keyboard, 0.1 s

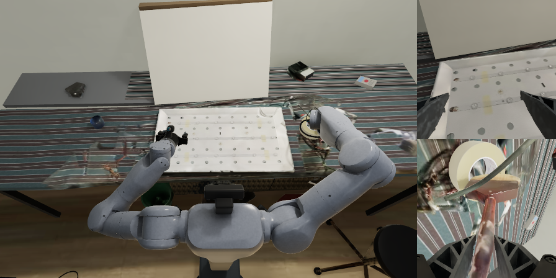R 548 933 675, 48 73 48, 7 -58 81, 18. L -176 925 624, 9 56 82, 99 3 -13, 78. Camera 1131, -2 84 54, 100 3 0

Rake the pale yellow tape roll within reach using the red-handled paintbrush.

R> a1 s10 x18
